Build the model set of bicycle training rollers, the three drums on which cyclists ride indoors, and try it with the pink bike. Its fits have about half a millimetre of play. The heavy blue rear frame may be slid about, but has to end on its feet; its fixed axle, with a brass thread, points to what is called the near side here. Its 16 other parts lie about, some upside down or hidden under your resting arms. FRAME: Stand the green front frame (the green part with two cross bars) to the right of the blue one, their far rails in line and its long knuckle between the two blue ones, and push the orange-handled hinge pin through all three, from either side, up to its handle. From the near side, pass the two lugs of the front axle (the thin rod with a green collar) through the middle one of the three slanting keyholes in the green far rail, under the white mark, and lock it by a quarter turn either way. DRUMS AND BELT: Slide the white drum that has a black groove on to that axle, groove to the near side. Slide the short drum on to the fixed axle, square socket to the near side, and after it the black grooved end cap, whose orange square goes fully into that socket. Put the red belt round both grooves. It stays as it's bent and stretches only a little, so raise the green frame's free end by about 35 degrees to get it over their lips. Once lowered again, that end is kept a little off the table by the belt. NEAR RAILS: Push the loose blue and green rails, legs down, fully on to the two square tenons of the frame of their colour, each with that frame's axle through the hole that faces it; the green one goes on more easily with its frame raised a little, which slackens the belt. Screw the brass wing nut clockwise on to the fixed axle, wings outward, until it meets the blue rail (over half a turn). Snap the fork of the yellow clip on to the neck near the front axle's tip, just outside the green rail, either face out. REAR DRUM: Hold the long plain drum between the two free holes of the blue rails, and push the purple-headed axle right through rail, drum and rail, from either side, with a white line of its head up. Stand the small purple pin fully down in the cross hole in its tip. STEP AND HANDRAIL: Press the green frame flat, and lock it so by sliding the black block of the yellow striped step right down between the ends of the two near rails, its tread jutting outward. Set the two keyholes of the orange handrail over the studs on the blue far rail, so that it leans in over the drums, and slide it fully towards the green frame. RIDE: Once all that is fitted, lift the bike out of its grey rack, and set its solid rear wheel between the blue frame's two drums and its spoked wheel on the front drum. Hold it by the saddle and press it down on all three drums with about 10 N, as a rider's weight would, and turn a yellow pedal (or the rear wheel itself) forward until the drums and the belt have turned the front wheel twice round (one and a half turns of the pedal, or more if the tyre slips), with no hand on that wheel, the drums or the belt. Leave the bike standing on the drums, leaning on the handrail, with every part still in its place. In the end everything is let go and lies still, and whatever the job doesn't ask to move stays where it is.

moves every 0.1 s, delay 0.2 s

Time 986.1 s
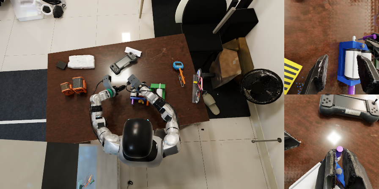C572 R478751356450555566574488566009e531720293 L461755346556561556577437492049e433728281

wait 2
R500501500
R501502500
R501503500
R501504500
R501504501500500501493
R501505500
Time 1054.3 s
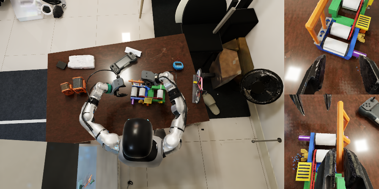C572 R494734345424565508511501599010e543703297 L469742335577563512516499401056e425703285

R495489502504498502491
R494488502504498502491
R496489503503499502491
R495488502503499502491
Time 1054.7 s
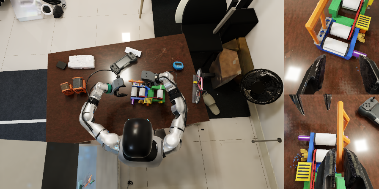C572 R494734345424565508511500599010e543703297 L469742335577563512516499401056e425703285

R495488502503498502491
R495488502503498502491
R495488502504498502491
R494487502504498501491
R494487502504498502491
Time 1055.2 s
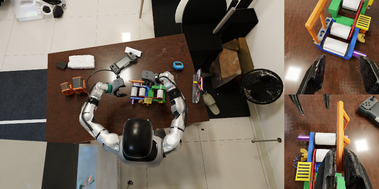C572 R495734345424565508511501599010e543703297 L469742335577563512516499401056e425703285

R495488503504499502491
R495488503504499502491
R495488502504499501491
R495489502504499501491
R495490503504499502491
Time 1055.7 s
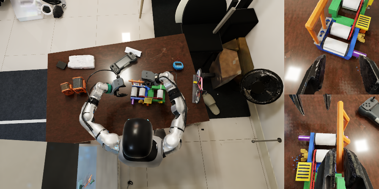C572 R494734345424565508511501599010e543703297 L469742335577563512516499401056e425703285

R496491503503499502491
R496491503503499502491
R495492503503498502491
R495492502503498501491
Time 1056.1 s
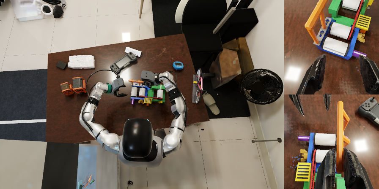C572 R494734345424565508511500599010e543703297 L469742335577563512516499401056e425703285

R495493503503499501491
R496493502504499501491
R496494502504499501491
R496494502503498501491
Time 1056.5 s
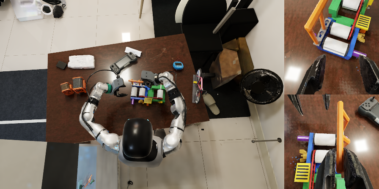C572 R494735345424565508511501599010e542703297 L469742335577563512516499401056e425703285

R495494502503498502491
R496495502503499502491
R495494502504498501491
R495494502504498501491
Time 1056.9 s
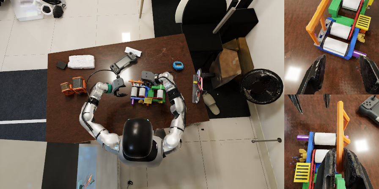C572 R494736345424565508511501599010e542704297 L469742335577563512516499401056e425703285

R496493503504499501491
R496492502503499501491
R496492502503499501491
R496492502
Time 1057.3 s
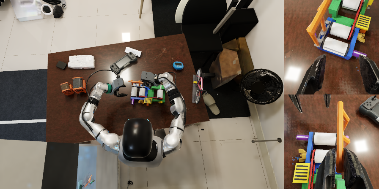C572 R494736345424565508510500599010e542704297 L469742335577563512516499401056e425703285

R496492502503499501491
R496492502503499501491
R496492502503499501491
R496492502
R497492502
R497493502
R497493502
R497493502
R497493502
R497492502
R497493502
R497493502
R497492502
R496493501
R496493501
R497493501
R498494501
R499495501
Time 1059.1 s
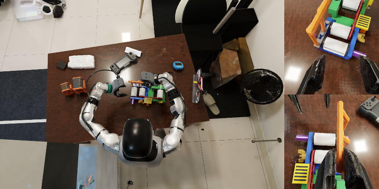C572 R493736345424565508510499599010e542704297 L469742335577563512516499401056e425703285

R499495501
R500495501
R502495501
R503496501
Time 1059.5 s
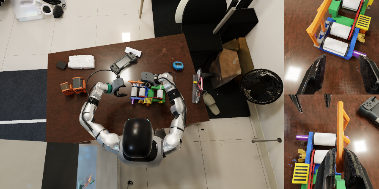C572 R494736345424564508510499600010e542705297 L469742335577563512516499401056e425703285

R503496501
R503496501
R503496501
R504496501
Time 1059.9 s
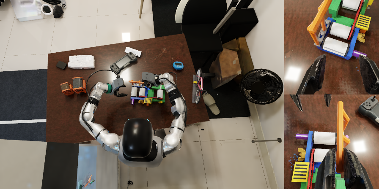C572 R495736345424564509510498600010e543705297 L469742335577563512516499401056e425703285

R505496501
R505496501
R506496501
R507496501
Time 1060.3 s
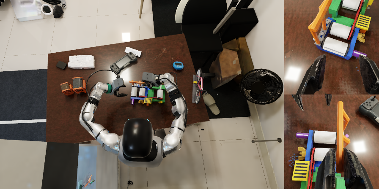C572 R495736345424564509509498600010e544705296 L469742335577563512516499401056e425703285

R508497502
R507497502
R507497502
R506496502
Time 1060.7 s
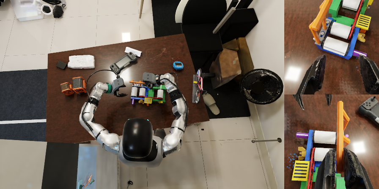C572 R496736344423563509509497600010e545705296 L469742335577563512516499401056e425703285

R506497502
R506497502
R506497502
R506497502
R506497503
R505497503
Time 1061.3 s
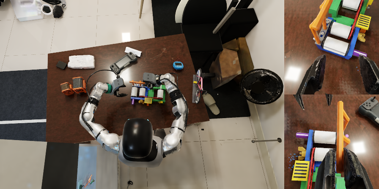C572 R496736344423563509509497600010e545705296 L469742335577563512516499401056e425703285

R503497502
R501496502
R500497502
R500497502
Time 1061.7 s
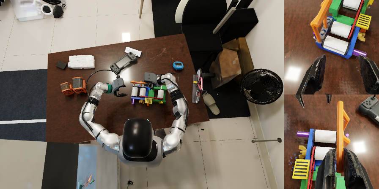C572 R497736344423564508509498600010e545705296 L469742335577563512516499401056e425703285

R499497502
R500497502
R500497502
R500497502
R500497502
R500497502
R499497503
R499496503500501500491
R499496503499502500491
R497496503
R497496502499501499491
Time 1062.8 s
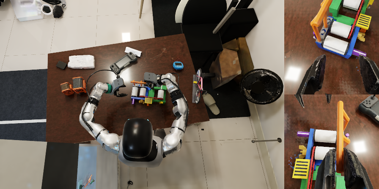C572 R497736344424564509510499599010e545705296 L469742335577563512516499401056e425703285

R497496502499501499491
R498496502
R499496502
R499496501
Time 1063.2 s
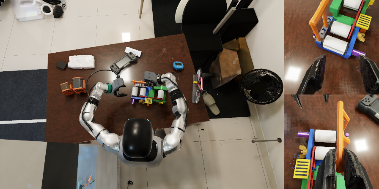C572 R498736345424565509513501599010e545704296 L469742335577563512516499401056e425703285

R499497501
R499497500
R500497501
R500497501
R501497501
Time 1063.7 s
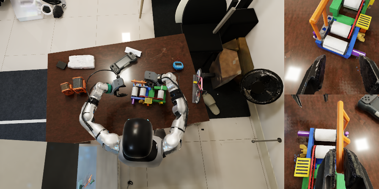C572 R499736345425565509513502599010e545704296 L469742335577563512516499401056e425703285

R500497501
R500497501
R500497501
R500497501
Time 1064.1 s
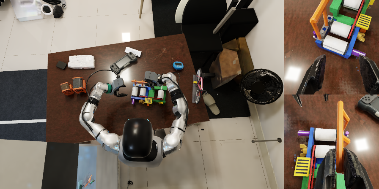C572 R499736345425565509512501599010e545704296 L469742335577563512516499401056e425703285

R500496501
R500497501
R500497501
R500497501
R500497501
R500497501
R500497501
R500497501
R500497501
R499497501
R499497501
R499497501
R499497501501500500521
R499497501501500500521
R497498500501500500516
R494500498
R494501498
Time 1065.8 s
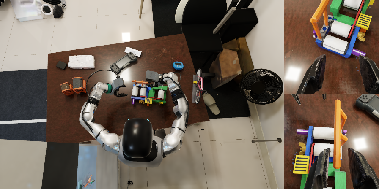C572 R500735345425566510513500599029e546704296 L469742335577563512516499401056e425703285

R494501499
R495501499
R495501499
R494501499
R495501499
R495500498
R495499498
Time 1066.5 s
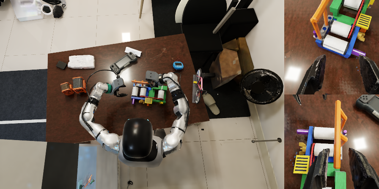C572 R500735345425566510513500599030e546704296 L469742335577563512516499401056e425703285

R495498498
R497495498
R500491498
R502488497
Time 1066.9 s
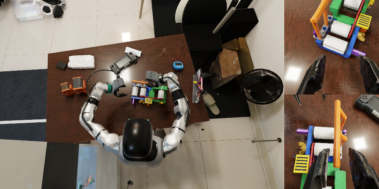C572 R501735346426566511514499599030e547703296 L469742335577563512516499401056e425703285

R502485496
R503484496
R503484496499498502500
R499490496499498502500
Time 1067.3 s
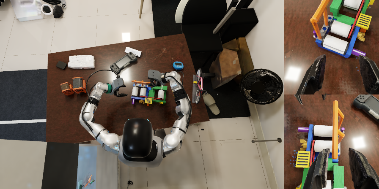C572 R505730345426566511514499599030e549701295 L469742335577563512516499401056e425703285

R495495497
R493499498
R493500498
R493500498
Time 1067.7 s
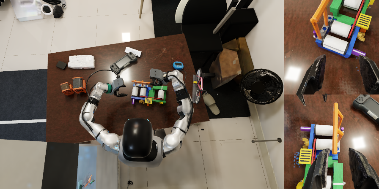C572 R506727345426566511513499599030e550700295 L469742335577563512516499401056e425703285

R493499498
R493500498
R494500499
R494500499
R494500499
R493500498
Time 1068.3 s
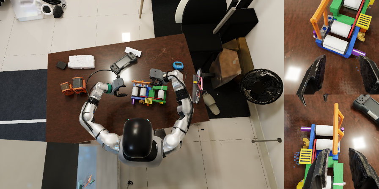C572 R506727345426566510513499599030e550700295 L469742335577563512516499401056e425703285

R493500498
R493500498
R507501499499507502500 L502496499500501500485
R521502499498514502500 L505492498500502499485
R531503498498519501500 L507489497500504499491
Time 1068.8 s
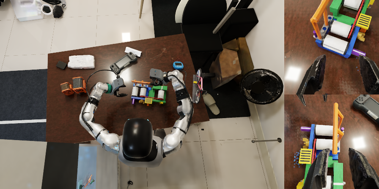C572 R507727345426566512515499599030e552700293 L469742335577563512516499401050e425702285

R530503498498519501500 L508488496500504499500
R530502498498519501500 L508487497500504499500
R530502499498519502500 L509488496500504499500
R531503500498519502500 L509487497500504498500
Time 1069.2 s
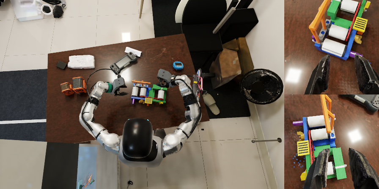C572 R521728345432567529539500592030e561700287 L471738334577563508511500401041e426701286

R533503500499520502500 L509487496500504498500
R534502501499520501500 L509487496500504498500
R534502500499520501500 L509487496500505499500
R534502501499520501500 L509487496500505499500
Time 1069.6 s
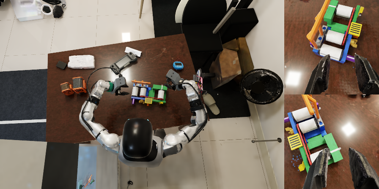C572 R534729344441568544561501579030e567700280 L474734333579562505507500400041e426699287

R536504501498521501500 L509487497500504499500
R536503501499521501500 L509488497500504499500
R538504500499521501500 L510488496500504498500
R538504500499521501500 L509488496499504498500
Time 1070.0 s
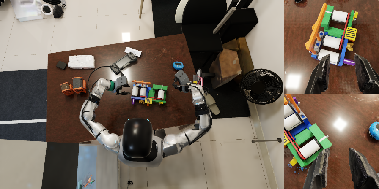C572 R548730345455569557579501562030e571699274 L477730332579561501502500400041e427698287

R538503501499521501500 L509487496499505498500
R540504501498522501500 L509486497500505499500
R542505500498523501500 L509487497500504499500
R542506499498523501500 L508487497500504499500
